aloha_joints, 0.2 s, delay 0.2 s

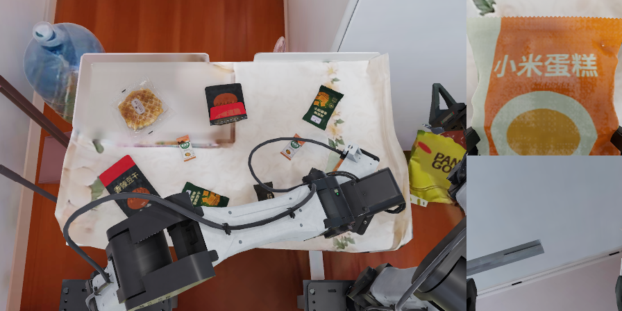R joints -40 89 36 42 -50 95, 380 -382 188, 98 18 -12, -16 22 -96, 97. L joints -70 114 82 -36 -13 -39, 189 -190 61, 33 -27 -90, -50 -86 7, 82. Camera 1 1 864, 32 1 -95, 0 -100 -1
[-1.227, 1.995, 1.437, -0.626, -0.225, -0.680, 0.84, -0.698, 1.555, 0.626, 0.735, -0.872, 1.664, 0.99]

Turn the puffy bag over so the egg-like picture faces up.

[-1.232, 2.053, 1.438, -0.613, -0.273, -0.670, 0.79, -0.705, 1.547, 0.606, 0.739, -0.856, 1.670, 1.00]
